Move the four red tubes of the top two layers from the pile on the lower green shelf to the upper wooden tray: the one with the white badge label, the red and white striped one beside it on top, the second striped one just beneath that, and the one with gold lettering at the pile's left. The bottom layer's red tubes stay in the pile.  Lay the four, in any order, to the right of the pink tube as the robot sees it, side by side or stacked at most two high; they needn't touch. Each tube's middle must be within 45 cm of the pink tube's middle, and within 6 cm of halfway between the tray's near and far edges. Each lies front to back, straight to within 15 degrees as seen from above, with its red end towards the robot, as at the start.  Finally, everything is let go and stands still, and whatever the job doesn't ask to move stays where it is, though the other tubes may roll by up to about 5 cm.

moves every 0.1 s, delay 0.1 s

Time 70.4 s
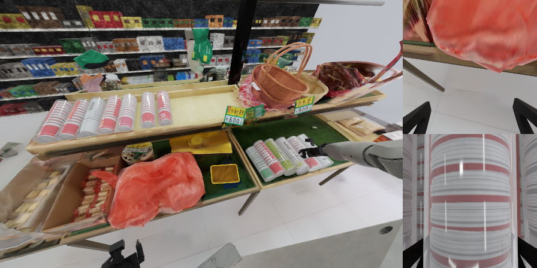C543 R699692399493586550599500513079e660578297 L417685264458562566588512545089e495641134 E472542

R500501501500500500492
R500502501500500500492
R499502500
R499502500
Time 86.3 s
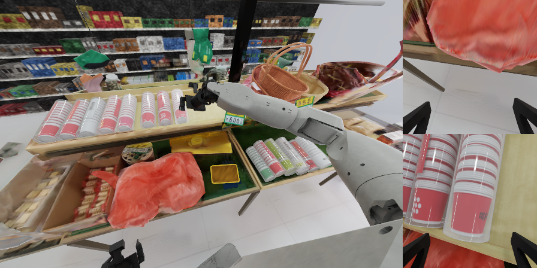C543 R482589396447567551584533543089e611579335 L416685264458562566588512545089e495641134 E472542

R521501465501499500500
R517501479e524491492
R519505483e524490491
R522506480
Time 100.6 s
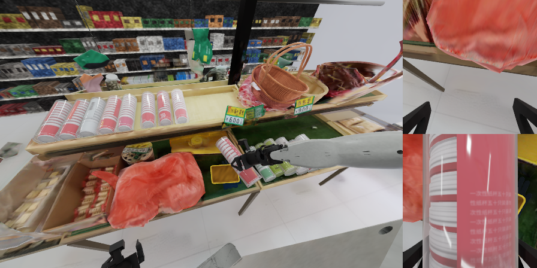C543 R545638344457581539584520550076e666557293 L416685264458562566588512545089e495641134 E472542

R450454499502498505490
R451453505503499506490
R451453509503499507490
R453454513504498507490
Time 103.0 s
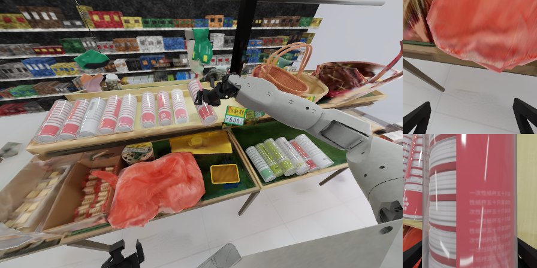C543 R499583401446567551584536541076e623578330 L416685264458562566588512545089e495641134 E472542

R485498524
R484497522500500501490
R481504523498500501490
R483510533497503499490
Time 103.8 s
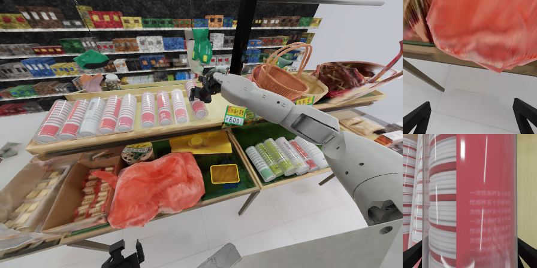C543 R490590423450570551586538533076e605579337 L416685264458562566588512545089e495641134 E472542

R489514515
R489512504499500499490
R490511501
R493514502500500498490
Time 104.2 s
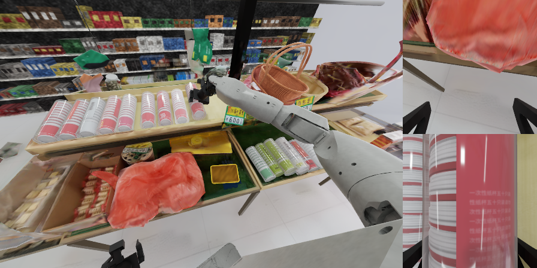C543 R488596429453572551588537529076e599581338 L416685264458562566588512545089e495641134 E472542

R494514501e496498501
R495512500e497498501
R495503500
R495498500501500500490
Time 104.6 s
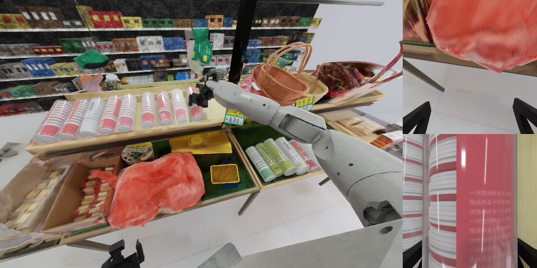C543 R487603430455574550589535529076e597581338 L416685264458562566588512545089e495641134 E472542

R495502500
R495505499501499499490
R495507498
R495507497500499499490
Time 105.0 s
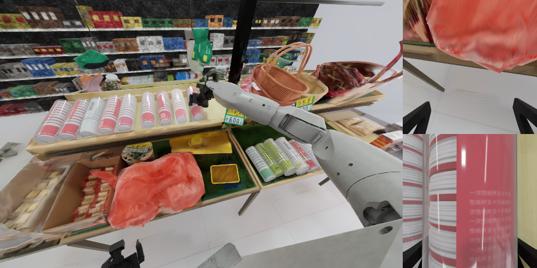C543 R488603431456574552590534528076e597581338 L416685264458562566588512545089e495641134 E472542

R495507497
R495506497
R494505496
R495505496
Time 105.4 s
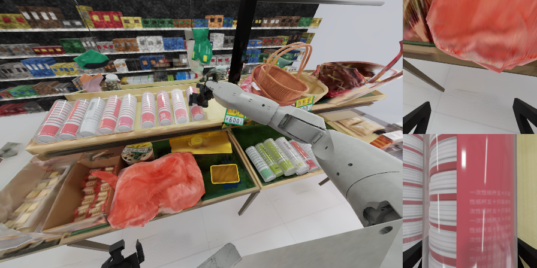C543 R488603431457574552590533528076e597581339 L416685264458562566588512545089e495641134 E472542

R495505496
R495505496
R496504497
R497503497
R498502498
R499502499
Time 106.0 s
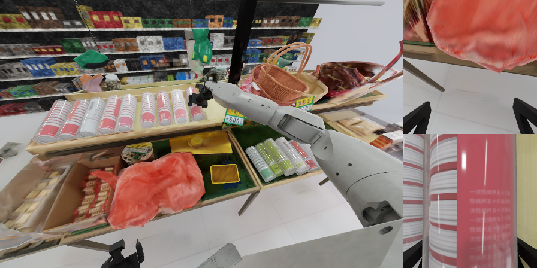C543 R487603431456574552590533528076e596581339 L416685264458562566588512545089e495641134 E472542

hold
R499500499500500500514
R499500499500500500514
R500500500500500500511
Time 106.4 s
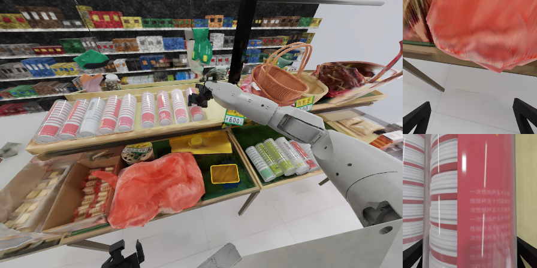C543 R487603431456573552590534529083e596581339 L416685264458562566588512545089e495641134 E472542

hold
hold
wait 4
R506494496
R511489492
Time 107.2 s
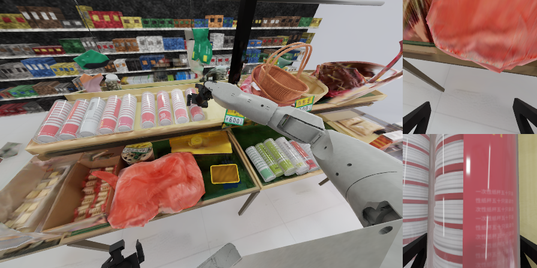C543 R486603431456573552590534529089e597581338 L416685264458562566588512545089e495641134 E472542

R517479485501499501500
R524471485502499502500
R524466476503497503500
R521466470505495503500
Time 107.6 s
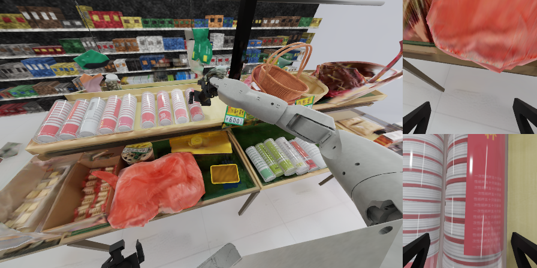C543 R493593423453571552588535532089e606578336 L416685264458562566588512545089e495641134 E472542

R516468462506494503500
R515470459507494502500
R512477463506494502500
R510484472505495502500
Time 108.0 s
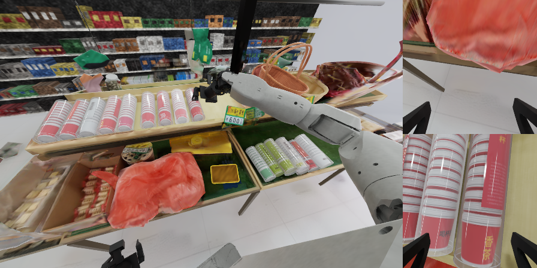C543 R497581407445565553583534544089e619575332 L416685264458562566588512545089e495641134 E472542

R509490481503497501500
R508493485503498500500
R504495490
R503495491502498501500
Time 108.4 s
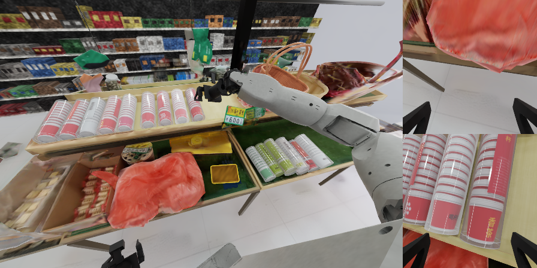C543 R500577401443562554581533548089e626573329 L416685264458562566588512545089e495641134 E472542

R503496492
R503497491501499501500
R504496493501499501500
R503496493502499501500
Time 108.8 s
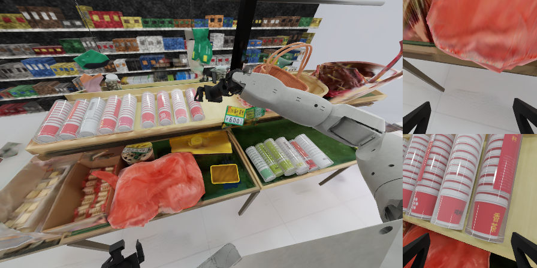C543 R501576398441561553580533550089e628572328 L416685264458562566588512545089e495641134 E472542

R503497494
R502498493501499500500
R501498495
R501498498
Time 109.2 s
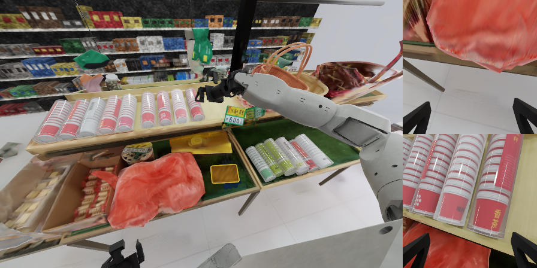C543 R501575396440560554579533552089e630572327 L416685264458562566588512545089e495641134 E472542

hold
hold
hold
hold
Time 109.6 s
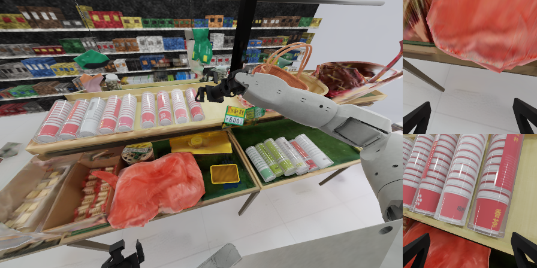C543 R501575396440560554579533552089e630572327 L416685264458562566588512545089e495641134 E472542

hold
hold
hold
hold
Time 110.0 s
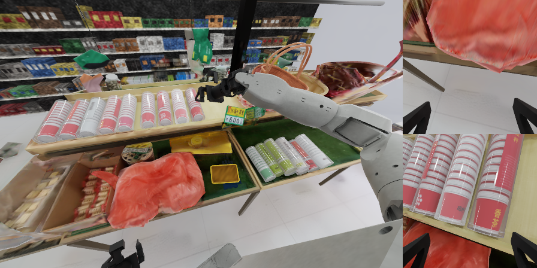C543 R501575396440560554579533552089e630572327 L416685264458562566588512545089e495641134 E472542

hold
hold
hold
hold
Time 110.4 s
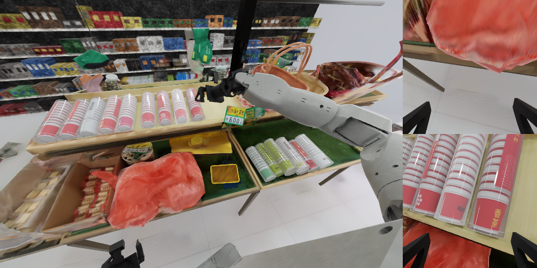C543 R501575396440560554579533552089e630572327 L416685264458562566588512545089e495641134 E472542

done
